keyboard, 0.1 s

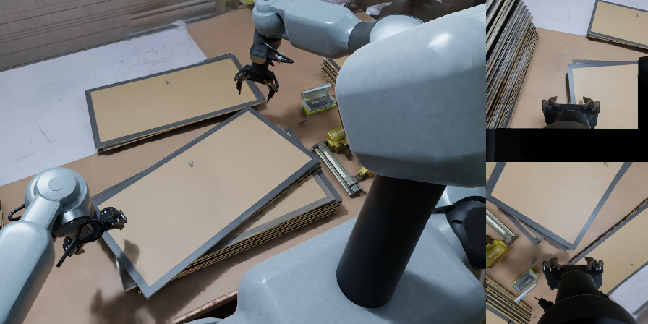R 34 782 897, -11 99 13, -96 -14 25, 89. L -323 770 393, -13 96 25, 80 -5 60, 89. Camera 911, 0 78 63, 100 0 0

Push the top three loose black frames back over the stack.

L> d3 r1 s9 k1 e1 l1
